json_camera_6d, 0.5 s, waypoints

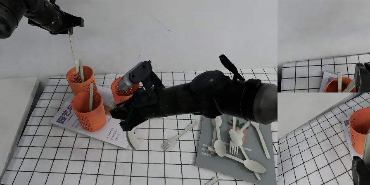R -51 43 477, -79 17 58, 44 -49 75, 9. L -211 -189 603, 10 -2 99, 99 6 -10, 1. Camera 580, -4 -67 -74
{"right": {"position": [-0.051, 0.043, 0.477], "rotation": [-0.415, -0.856, -0.309, 0.445, -0.487, 0.751], "gripper": 0.009}, "left": {"position": [-0.211, -0.189, 0.603], "rotation": [0.056, -0.998, -0.027, 0.993, 0.058, -0.099], "gripper": 0.001}}

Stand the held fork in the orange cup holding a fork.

{"right": {"position": [-0.052, 0.043, 0.477], "rotation": [-0.415, -0.855, -0.311, 0.443, -0.489, 0.751], "gripper": 0.000}, "left": {"position": [-0.212, -0.121, 0.654], "rotation": [0.063, -0.997, -0.040, 0.992, 0.067, -0.107], "gripper": 0.000}}
